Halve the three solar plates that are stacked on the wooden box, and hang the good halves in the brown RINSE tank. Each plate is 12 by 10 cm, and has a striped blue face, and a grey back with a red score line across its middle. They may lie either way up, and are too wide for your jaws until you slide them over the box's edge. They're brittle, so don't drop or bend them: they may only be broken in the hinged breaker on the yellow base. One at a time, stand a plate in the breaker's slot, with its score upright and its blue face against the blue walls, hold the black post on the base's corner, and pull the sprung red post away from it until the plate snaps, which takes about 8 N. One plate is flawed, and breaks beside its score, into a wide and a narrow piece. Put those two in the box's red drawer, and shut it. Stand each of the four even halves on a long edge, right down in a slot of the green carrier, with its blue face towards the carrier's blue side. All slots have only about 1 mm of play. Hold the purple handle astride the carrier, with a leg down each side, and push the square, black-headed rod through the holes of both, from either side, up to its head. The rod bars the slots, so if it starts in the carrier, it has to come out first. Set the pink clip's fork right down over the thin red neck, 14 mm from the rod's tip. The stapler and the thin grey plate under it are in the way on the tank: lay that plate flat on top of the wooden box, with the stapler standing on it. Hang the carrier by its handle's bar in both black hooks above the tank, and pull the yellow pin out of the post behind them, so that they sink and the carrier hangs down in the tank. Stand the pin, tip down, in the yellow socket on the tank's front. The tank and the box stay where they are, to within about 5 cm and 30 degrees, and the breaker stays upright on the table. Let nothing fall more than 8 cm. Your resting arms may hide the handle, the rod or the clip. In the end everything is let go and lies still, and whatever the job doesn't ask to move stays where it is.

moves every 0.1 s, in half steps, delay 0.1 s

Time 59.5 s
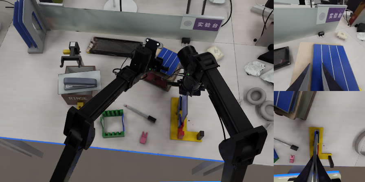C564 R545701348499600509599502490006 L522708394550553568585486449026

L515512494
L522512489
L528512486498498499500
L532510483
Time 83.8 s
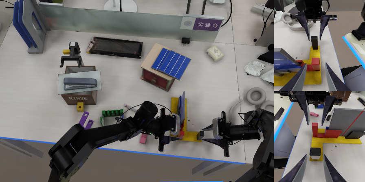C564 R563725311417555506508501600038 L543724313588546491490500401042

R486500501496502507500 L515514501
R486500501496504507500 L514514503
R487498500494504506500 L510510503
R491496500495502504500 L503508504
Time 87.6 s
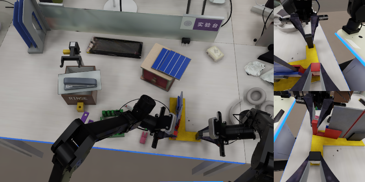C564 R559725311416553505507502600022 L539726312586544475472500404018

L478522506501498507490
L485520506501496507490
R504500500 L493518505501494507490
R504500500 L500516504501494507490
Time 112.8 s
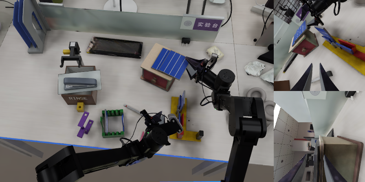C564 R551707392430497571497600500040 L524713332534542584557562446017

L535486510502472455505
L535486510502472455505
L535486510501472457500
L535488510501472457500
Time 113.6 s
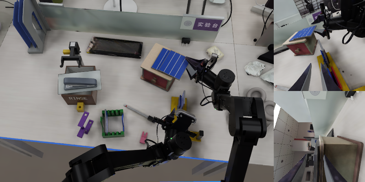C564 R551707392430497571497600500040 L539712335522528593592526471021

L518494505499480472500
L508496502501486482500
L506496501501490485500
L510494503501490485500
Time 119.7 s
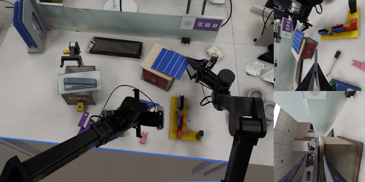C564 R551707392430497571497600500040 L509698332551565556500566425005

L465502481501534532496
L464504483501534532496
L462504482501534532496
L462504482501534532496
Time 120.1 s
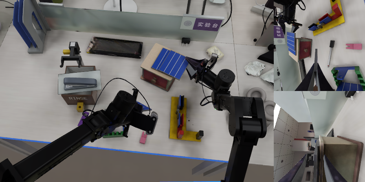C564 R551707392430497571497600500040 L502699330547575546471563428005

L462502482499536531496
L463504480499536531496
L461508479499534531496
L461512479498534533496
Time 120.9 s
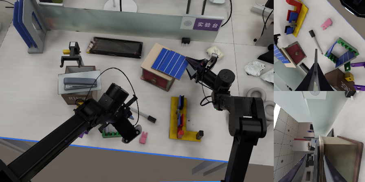C564 R551707392430497571497600500040 L488700325530590531424542451005

L457510483500532534496
L454514484498532533496
L454518484498532533496
L455528482499532536496
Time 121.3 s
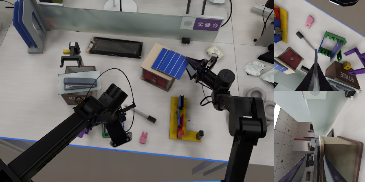C564 R551707392430497571497600500040 L481701323519594527410528466005

L457536483499532536496
L458542484496530532496
L466540486497524526496
L476532489498518520496
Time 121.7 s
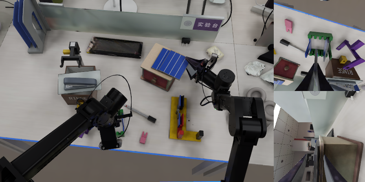C564 R551707392430497571497600500040 L473708321503597525401507486005

L487526495499510511496
L493524496498504504496
L496522495
L496520495
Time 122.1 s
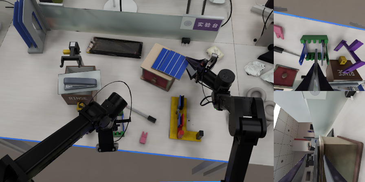C564 R551707392430497571497600500040 L471713320499597525400501492005

L497518496498502504496
L498518495
L496518495
L496514495
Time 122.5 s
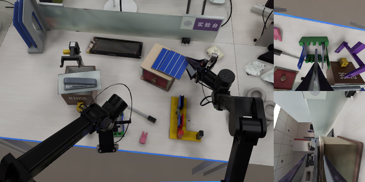C564 R551707392430497571497600500040 L471716320499597525400501493005

L496508495
L496504495
L496504495
L496504495
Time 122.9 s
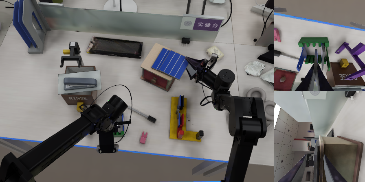C564 R551707392430497571497600500040 L471717320499597525400501493005

L496504495
L496504495
L496504495
L496502495
L496502495
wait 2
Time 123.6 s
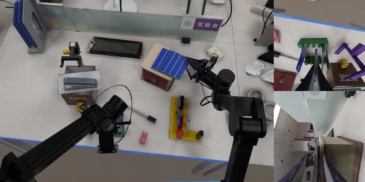C564 R551707392430497571497600500040 L470717319498597524400500493005

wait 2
L500500496
L503502495
L502506496
L500508500
L501504503
hold
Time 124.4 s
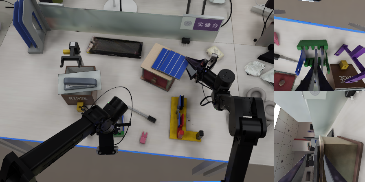C564 R551707392430497571497600500040 L470718318498597524400499493005

hold
hold
L503510504
L503518504
L504526502
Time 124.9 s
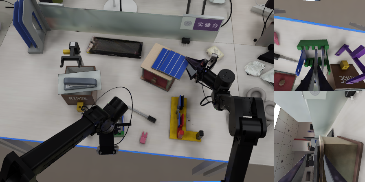C564 R551707392430497571497600500040 L471719319498597524400500493005

L504524502
L501518503
L501514503
L502514501
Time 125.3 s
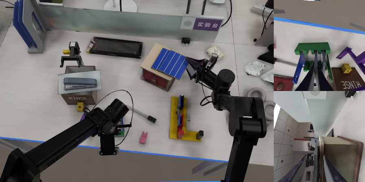C564 R551707392430497571497600500040 L471724319498597524400499493005

L502516501
L502516501
L501514503
L501508503
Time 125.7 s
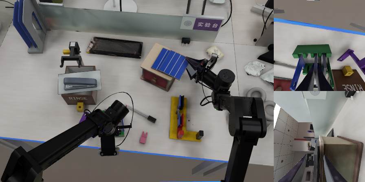C564 R551707392430497571497600500040 L471726319498597524400499493005

hold
hold
hold
R504500497 L502502501500500500514
R507500492 L502502501500500500507
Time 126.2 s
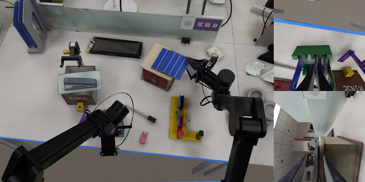C564 R551707392430497571497600500040 L471727319498597524400499493006

R504500493500500500488
R500496496501500498488
R501492498503500499480 L499470497
R501492498501500498485 L497440496
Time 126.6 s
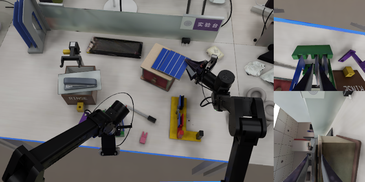C564 R551708391430498571497600500026 L471727319498597524400499493012

R501494498501500498487 L500434504498490492500
R501494498501500498494 L504448509494478485500
R501496498 L508462514488470480500
R501496498 L512466516487466477500
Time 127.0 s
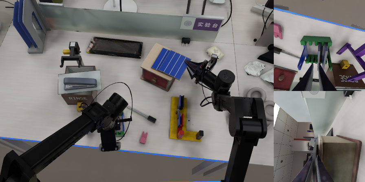C564 R551707391430498571497600500009 L472716322502597524401505486012

R501496498 L513472518487464474500
R503496499 L516472518488464473500
R502496501 L518472521488464473506
L520474522488464473506
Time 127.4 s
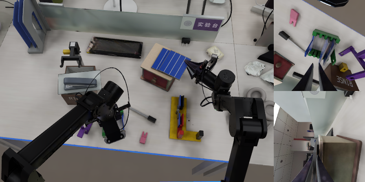C564 R551707391430498571498600500009 L474711326511597520407517466012

R500496500502500501491 L521478525488464473500
R500496500502500501491 L521480528488464473500
R500498500499500502495 L525480529488464473500
R500496500499500502495 L526482532488464471500
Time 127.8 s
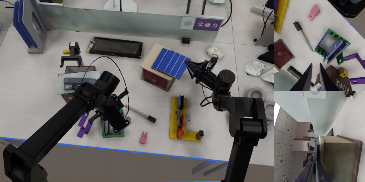C564 R551707391430498571498600500005 L478707332523596518423529443018

R500490500500500500495 L528482536488464471500
R500482500 L529482539488464471500
R507462492 L529482539491464470500
R513446484 L529482539491464470500
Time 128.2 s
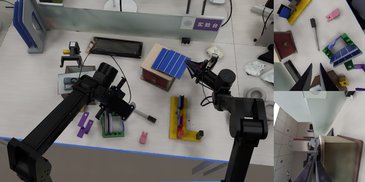C564 R551705390430499571497600499005 L482705339533592519444535425018

R512446477498496487495 L531482540489464469500
R505458473494494478495 L531480540489464469500
R497476476490494476495 L528480540489464469500
R495490479491494479495 L530478541491464470500
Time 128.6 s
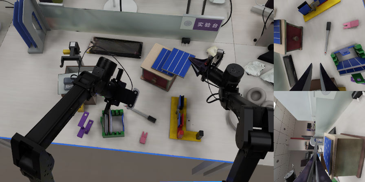C564 R553696386428506570506600498005 L487703346543587523469538413018

R496492482493496480495 L529478543491464470500
R495488484495494479495 L530478541492464468500
R494478478493494471495 L529478543490464467505
R493476471490492465495 L529478543490464467505
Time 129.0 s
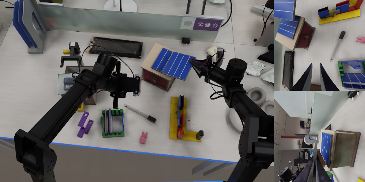C564 R553694383428519567519598492005 L492701354550581529496536407019

R494474465489492462495 L529478543489464469500
R492482464487490461495 L529474543492464468500
R493488462485490460495 L530474546492464468500
R494490460485490460495 L528476545494464469500
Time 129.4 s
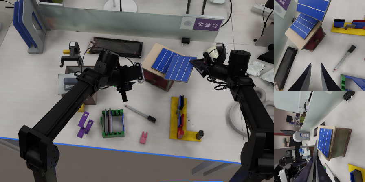C564 R552688377432541561542590487005 L496699362555574537524529407022

R494492460487490461495 L527478547493464471500
R494494460487490461495 L528478549493464471500
R494498460487492461495 L529482552493464471500
R494502460485492460495 L529482552493462471500
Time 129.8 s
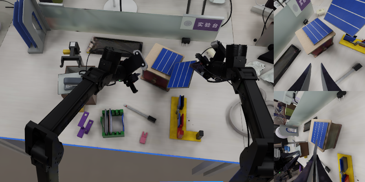C564 R550687371442561553564575483006 L500697370557568546548518414022

R496506461484492462495 L530484553494462469500
R497510464486490463495 L531486556494464469500
R498520462484492462495 L532488558494464469500
R497524464484492462495 L531490560494462469500
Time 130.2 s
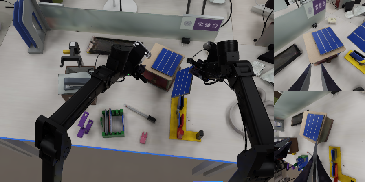C564 R548687364457578545581555483006 L506698380555562556569504428022

R497526464484492462495 L532490558494462469500
R499528465485492460495 L532490558494464469500
R500528466485494460495 L531494560496472477500
R501526469487494466495 L528500554500480484500
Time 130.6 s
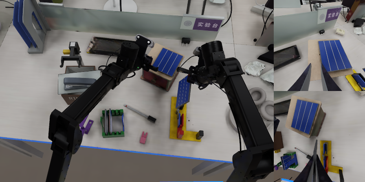C564 R547691358475590536593532484006 L512699391551556565583489445022

R503520477491496475495 L518502537499488490500
R503520477489496474495 L508498518498494495500
R502520476488496471495 L502488505
R501520478488496475495 L501484503
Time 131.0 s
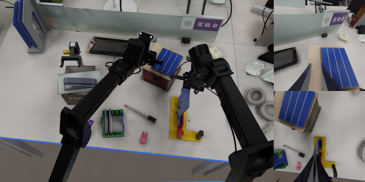C564 R546695353490595530598514487006 L516701397549555568586484451022

R503518486494498485495 L501486503
R504518493498500492495 L501486503
R506518497498502495495 L501486503
R503514499500502496495 L501488503
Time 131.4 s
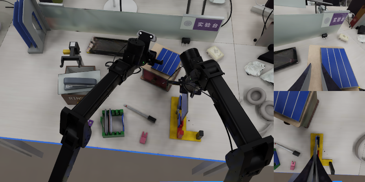C564 R545698351498597526599506489006 L515701397549555568586484451022

R503514499 L501486503
R504514497498500495495 L501486503
R504508497 L501486503
R503504499 L501486503
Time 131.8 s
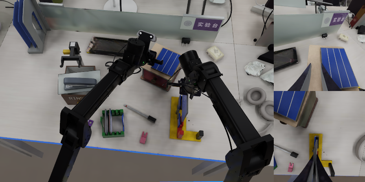C564 R546701350499597525599504489006 L515701397549555568586484451022

R503504499 L501486503
L501490503
L499492502
R503502499 L500494500
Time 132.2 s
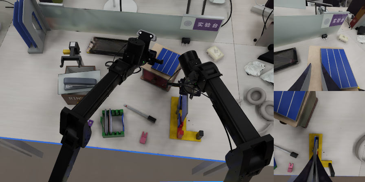C564 R546701351499597526599504489006 L516700397549555568586484451022

L500494500
L500496500
L500496500
R501502498 L500494500
L500494500
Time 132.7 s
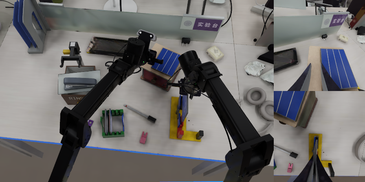C564 R546701350500597525599503489006 L516700397549555568586484451022

L500496500
L500496500
L500494500
L500496500
L514510499
L527522496
L538536493499500497500
